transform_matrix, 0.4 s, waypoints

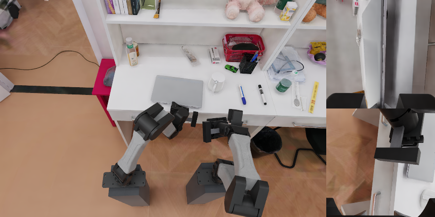R 240 -242 84, 53 33 -78, 82 3 57, 46. L 413 -32 26, 92 -20 -35, -34 7 -94, 10. Camera -170 47 959, 51 -2 -86, -3 -100 0
right matrix: -0.216 0.819 0.532 0.240 0.943 0.035 0.330 -0.242 0.251 0.573 -0.780 0.084; gripper: 0.046
left matrix: -0.211 -0.340 0.916 0.413 -0.977 0.066 -0.200 -0.032 0.008 -0.938 -0.346 0.026; gripper: 0.010

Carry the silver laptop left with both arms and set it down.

right matrix: -0.205 0.820 0.535 0.241 0.946 0.025 0.324 -0.242 0.252 0.572 -0.781 0.085
left matrix: -0.199 -0.295 0.935 0.410 -0.980 0.077 -0.184 -0.026 -0.017 -0.953 -0.304 0.042; gripper: 0.000
